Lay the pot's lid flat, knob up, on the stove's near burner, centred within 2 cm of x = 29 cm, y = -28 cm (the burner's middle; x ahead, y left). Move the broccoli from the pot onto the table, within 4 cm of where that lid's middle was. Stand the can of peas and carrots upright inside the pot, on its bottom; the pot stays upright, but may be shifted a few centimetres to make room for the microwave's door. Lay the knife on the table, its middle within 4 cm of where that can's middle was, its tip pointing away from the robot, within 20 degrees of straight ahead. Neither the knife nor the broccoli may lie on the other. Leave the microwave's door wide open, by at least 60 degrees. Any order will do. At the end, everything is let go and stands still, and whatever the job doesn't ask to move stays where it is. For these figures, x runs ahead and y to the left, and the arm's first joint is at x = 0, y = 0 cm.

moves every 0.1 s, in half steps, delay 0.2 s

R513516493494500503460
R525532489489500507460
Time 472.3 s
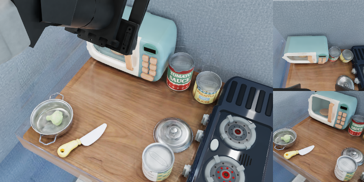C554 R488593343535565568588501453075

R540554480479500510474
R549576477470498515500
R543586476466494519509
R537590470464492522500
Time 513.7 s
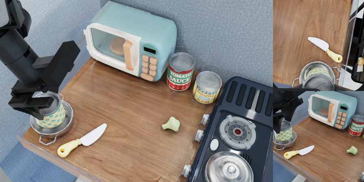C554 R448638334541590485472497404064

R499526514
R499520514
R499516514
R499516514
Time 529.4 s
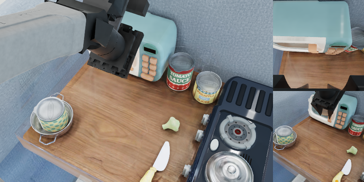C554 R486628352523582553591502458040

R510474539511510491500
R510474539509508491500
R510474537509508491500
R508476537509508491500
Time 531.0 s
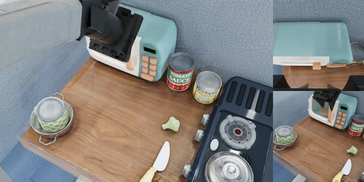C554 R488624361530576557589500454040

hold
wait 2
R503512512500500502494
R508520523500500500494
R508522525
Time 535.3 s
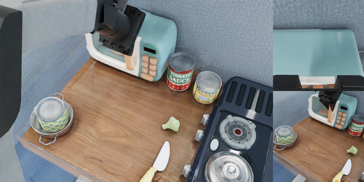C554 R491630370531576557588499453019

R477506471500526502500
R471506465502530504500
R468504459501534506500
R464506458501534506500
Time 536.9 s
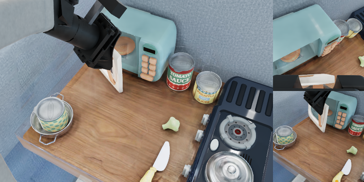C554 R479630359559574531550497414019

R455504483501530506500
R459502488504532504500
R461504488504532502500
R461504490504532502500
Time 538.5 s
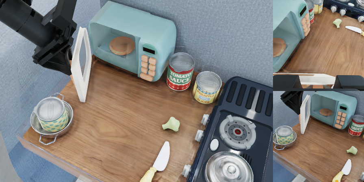C554 R458630356566575495496497400018

R481504504506518501500
R483504504506516501500
R485504505506514501500
R489504505504512500500
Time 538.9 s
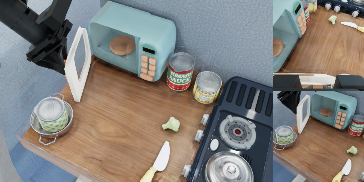C554 R455631356565575490488497401018

R494504503504510500500
R496504504504506500500
R498504502504504500500
R498504504504504500500
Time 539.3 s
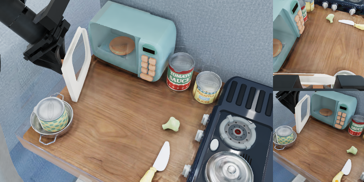C554 R454631356565575488485497401018

R498504504
hold
hold
hold
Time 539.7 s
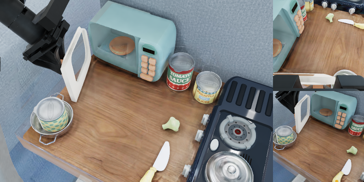C554 R454631356565575488484498401018

hold
hold
R500502502502500500526
R500502502502500500526
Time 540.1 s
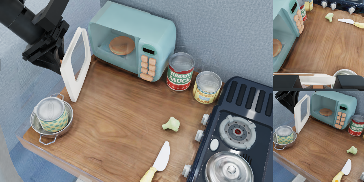C554 R454631356565575488483499401022

R500502500500498500517
R501500492494496501500
R501500490494496501500
R501500490494496499500
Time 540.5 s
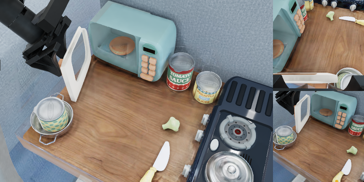C554 R454631358565576490482502402044

R499500490494496499500
R481488494497494510530
R464474498500494520530
R447462505505494529517
R435448509513496533500
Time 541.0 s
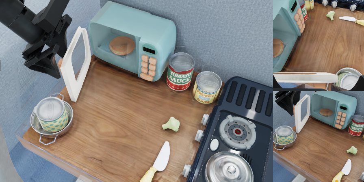C554 R453631357563577489483500401076

R447450507511496525500
R464456498508496517500
R480458496507498509500
R488460495505498507500
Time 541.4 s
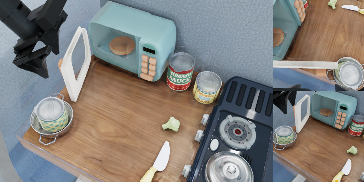C554 R446630359553584492484500401074

R490460495508498505500
R492460495508498505500
R494464495506498503500
R496474496
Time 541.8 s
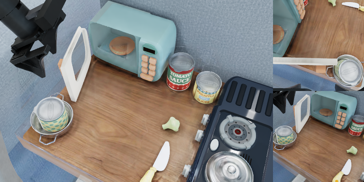C554 R445628359552585493484502401074

R496492496
R499504494
R500506496
R502506498
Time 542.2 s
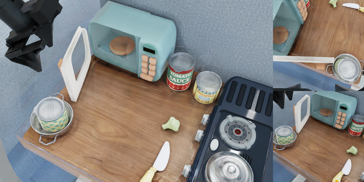C554 R444624359551586496485504401074

R502506498
R502506500
R502506500
R502506500
R502506500
R502506500
R502506500
R502506500
R502506500
R500506500
R500506500
R502506500
R500506500
R500506500
R500506500
R502504500
R500504500
R500504500
R500504500
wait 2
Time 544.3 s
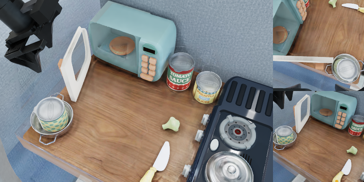C554 R444624359551586495485503401074

hold
hold
hold
hold
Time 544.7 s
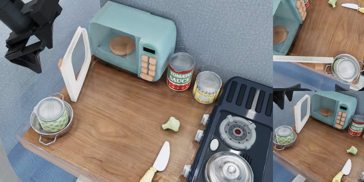C554 R444625359551586495485503401074

done
